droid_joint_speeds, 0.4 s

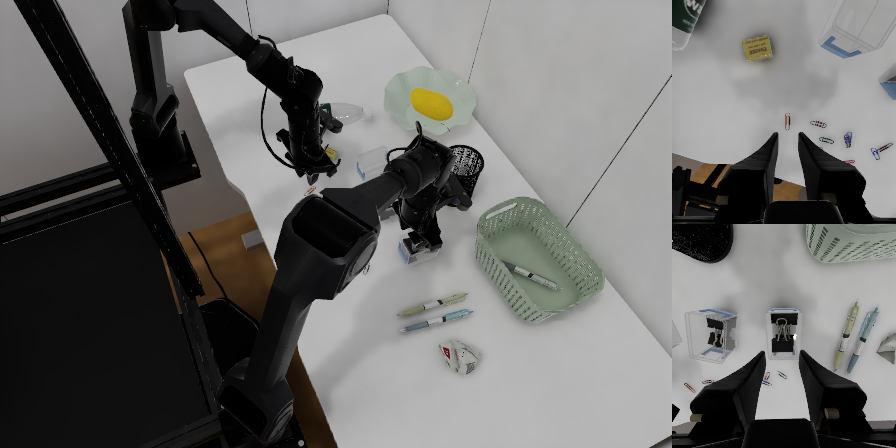R joints 27 119 -90 -1 64 30, 365 -113 78, 2 1 -100, -3 -100 -1, 42. L joints -39 101 -59 2 51 -65, 244 111 59, 0 0 -100, 41 -91 0, 24. Camera 38 -514 883, 21 50 -84, 92 -40 -1

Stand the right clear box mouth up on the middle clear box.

[0.13, -0.24, 0.54, -0.58, -0.82, 0.51, 0.34, 0.00, 0.00, 0.00, 0.00, 0.00, 0.00, 0.78]
